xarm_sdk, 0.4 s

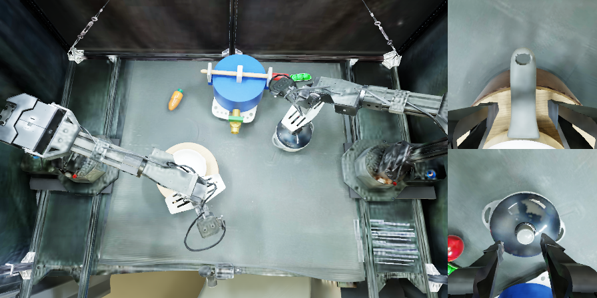R 116 -210 108, 0 0 -100, -71 71 0, 46. L -107 90 117, 0 -2 -100, -45 89 -2, 50. Camera -211 12 924, 29 1 -96, 2 -100 0
right.set_servo_cartesian([116.3, -210.2, 107.6, -180.0, -0.1, -135.0])
right.set_gripper_position(617)
left.set_servo_cartesian([-106.6, 90.0, 116.9, -179.0, -0.7, -153.2])
left.set_gripper_position(677)

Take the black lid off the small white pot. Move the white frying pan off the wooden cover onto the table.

right.set_servo_cartesian([113.9, -213.9, 74.0, -179.9, -0.8, -134.9])
right.set_gripper_position(433)
left.set_servo_cartesian([-102.8, 91.7, 107.5, -179.7, 0.2, -153.2])
left.set_gripper_position(117)
